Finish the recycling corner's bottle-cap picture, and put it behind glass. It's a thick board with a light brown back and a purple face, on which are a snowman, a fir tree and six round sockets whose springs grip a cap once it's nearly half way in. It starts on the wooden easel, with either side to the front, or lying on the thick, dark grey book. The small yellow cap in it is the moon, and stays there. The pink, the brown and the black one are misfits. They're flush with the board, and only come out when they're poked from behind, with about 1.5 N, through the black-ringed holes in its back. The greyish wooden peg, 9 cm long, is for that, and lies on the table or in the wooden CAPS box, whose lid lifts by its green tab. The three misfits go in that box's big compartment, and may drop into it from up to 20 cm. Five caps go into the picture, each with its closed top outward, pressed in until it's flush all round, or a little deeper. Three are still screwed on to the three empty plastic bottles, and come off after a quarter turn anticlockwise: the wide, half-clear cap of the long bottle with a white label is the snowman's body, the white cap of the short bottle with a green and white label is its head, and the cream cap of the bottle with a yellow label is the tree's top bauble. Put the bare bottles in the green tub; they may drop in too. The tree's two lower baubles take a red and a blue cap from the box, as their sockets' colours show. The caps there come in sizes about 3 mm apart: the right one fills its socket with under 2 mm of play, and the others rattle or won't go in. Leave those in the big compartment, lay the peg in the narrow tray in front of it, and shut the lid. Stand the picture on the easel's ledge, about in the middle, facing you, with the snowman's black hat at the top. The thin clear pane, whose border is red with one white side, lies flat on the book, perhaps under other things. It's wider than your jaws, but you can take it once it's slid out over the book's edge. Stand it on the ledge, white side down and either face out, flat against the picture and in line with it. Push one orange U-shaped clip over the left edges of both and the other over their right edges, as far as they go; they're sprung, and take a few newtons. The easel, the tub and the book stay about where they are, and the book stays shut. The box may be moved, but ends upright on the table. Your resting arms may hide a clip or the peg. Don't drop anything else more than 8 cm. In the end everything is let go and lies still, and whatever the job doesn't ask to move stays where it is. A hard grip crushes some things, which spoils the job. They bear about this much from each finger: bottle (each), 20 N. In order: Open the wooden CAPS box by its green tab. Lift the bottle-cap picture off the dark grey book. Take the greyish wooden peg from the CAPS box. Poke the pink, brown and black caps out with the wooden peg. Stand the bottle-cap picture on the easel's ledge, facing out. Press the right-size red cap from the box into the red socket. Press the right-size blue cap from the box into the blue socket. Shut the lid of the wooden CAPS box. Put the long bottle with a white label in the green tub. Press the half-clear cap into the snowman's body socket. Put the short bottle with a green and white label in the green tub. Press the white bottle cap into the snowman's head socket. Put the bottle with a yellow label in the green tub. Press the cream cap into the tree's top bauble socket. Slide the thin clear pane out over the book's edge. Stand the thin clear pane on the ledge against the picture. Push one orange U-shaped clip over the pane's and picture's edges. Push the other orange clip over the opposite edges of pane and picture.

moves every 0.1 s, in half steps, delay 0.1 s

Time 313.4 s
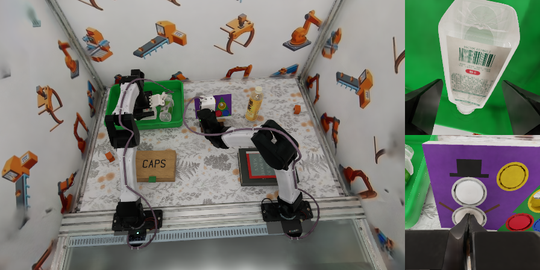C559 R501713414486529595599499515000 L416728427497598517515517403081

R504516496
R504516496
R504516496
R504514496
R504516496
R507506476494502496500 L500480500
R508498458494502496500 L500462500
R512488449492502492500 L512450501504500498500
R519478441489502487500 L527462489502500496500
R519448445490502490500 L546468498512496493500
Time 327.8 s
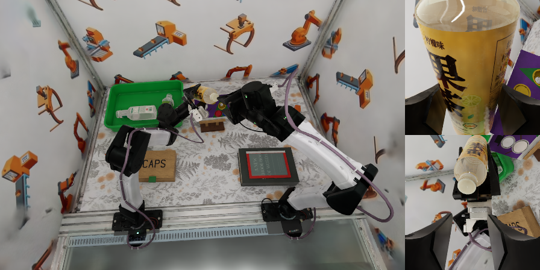C559 R519653378462549579535586464048 L501677412580474554549581467061

L497490482512500509500
L497494484508500506500
L497494484506500506500
L497494484506500506500
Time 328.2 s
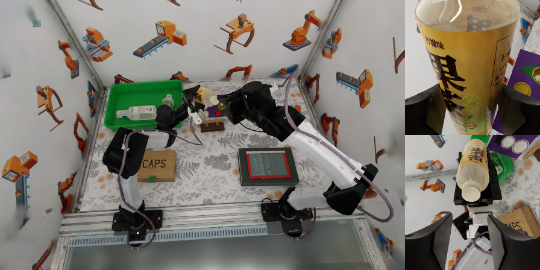C559 R519653378462549579535586464048 L500676411581474553547583469061

L499492486506502504500
L498488490506502502500
L500492494
L500498496
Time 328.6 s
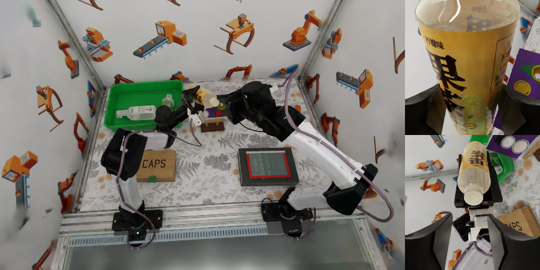C559 R519653378462549579535586464048 L500675409581475553545585471061

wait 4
R496504508502500502500
R489510518
R485516521
R479522527
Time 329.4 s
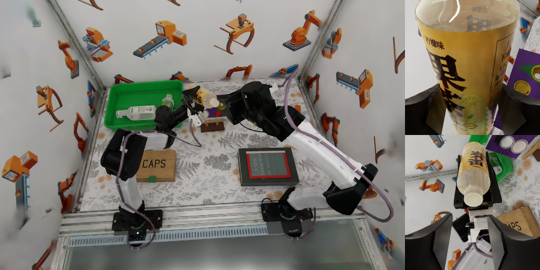C559 R519653378462549578536586464048 L500675409581475552544585471062

R481524527
R483526525
R487526521
R487522519
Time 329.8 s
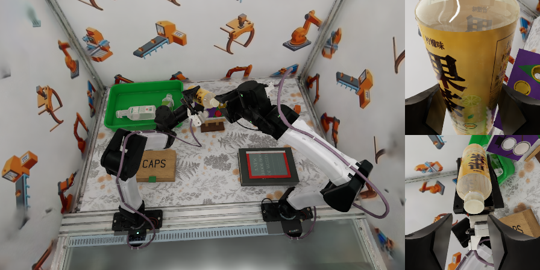C559 R517655381462549579535586464048 L500675409581475552544585471062

R487520519
R487520519
R489522520
R489524520
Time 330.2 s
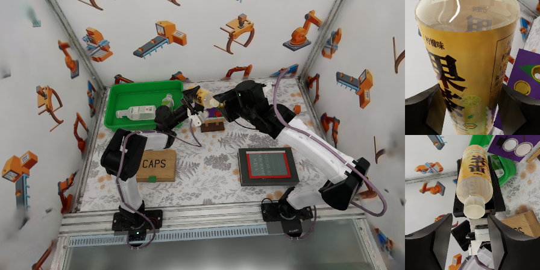C559 R516656383462548579535586464048 L500675409581475552544585471062

R491522516
R493520512
R496518508
R496516508
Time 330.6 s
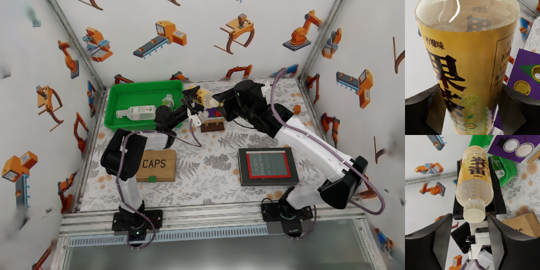C559 R515657384462548579534587464048 L500675409581475552544585471062

R496516508
R496516508
R496514506
R498508504
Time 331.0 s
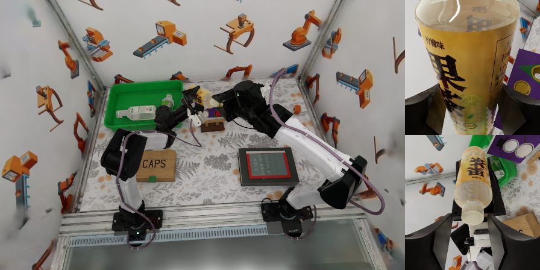C559 R515659385462548579534587464048 L500675409581475552544585471062

R498502502
hold
hold
hold
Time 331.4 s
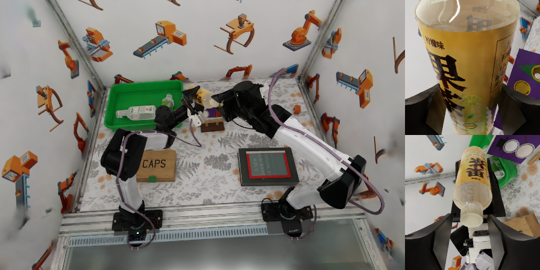C559 R514659385462548579534587464048 L500675409581475552544585471062

hold
hold
hold
R500504500498500498495
R500502500498500498495
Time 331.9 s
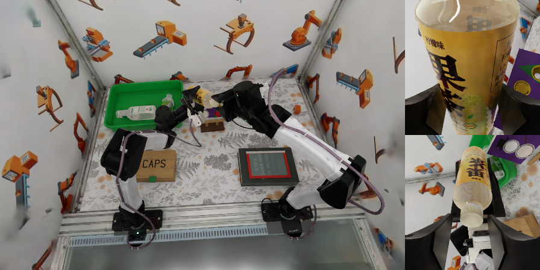C559 R514659385462548579535587465047 L500675409581475552544585471062

R502502500498500498491
R502498498500500500491
R502498498500500500491
R502498498500500500491
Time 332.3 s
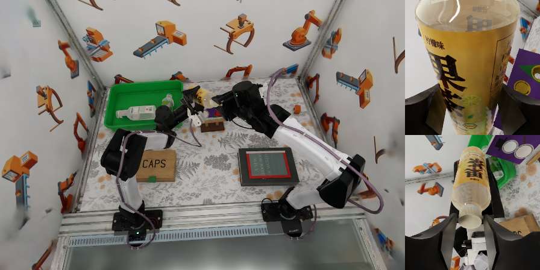C559 R514660386462548579535586464035 L500675409581475552544585471062

R502496498500500500491
R502496498500500500491
R502496498500500500491
R502496498500500500495
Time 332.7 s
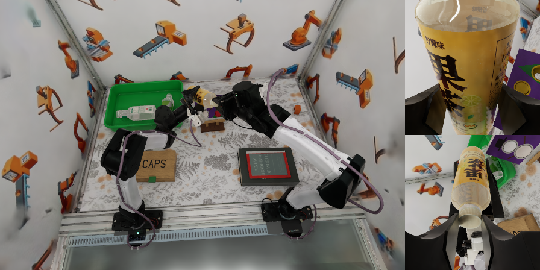C559 R514660386462548579535586464029 L500675409581475552544585471062

R502496498500500500495
R502496498500500500495
R502496498500500500506
R502496498
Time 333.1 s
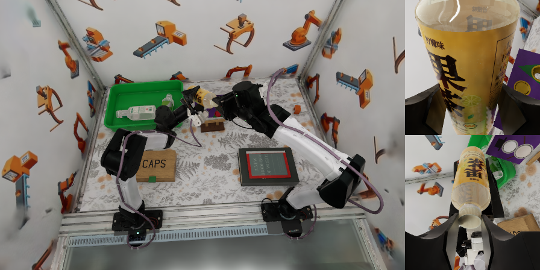C559 R514660386462548579535586464029 L500675409581475552544585471062

R502496498
R502496498
R502496498
hold
hold
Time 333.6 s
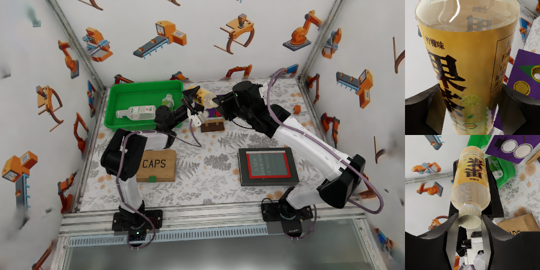C559 R514660385462549579536586464029 L500675409582475552544585471062

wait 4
R500496500508494492500
R498492500515486483500
R496490500526474463500
R492490500536464450500
R490488502545456438500
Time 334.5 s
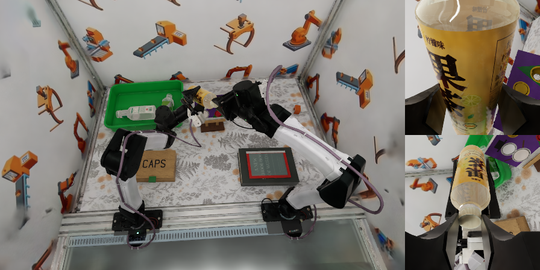C559 R514659385461548579546584472029 L500675408582475551544585471062

R488490501549452430500 L496504504
R488492503551450426500 L496504506
R486492505553448426500 L494504506
R484494505554448424500 L494506508
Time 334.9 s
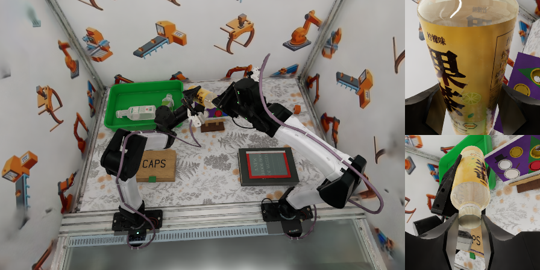C559 R514658385458544579574567502029 L501674408583474550544585472062

R482496503554448424500 L494506508496496500500
R482498503554448422500 L494506508496496500500
R482498501554446422500 L494506508
R482500499554446422500 L494506508
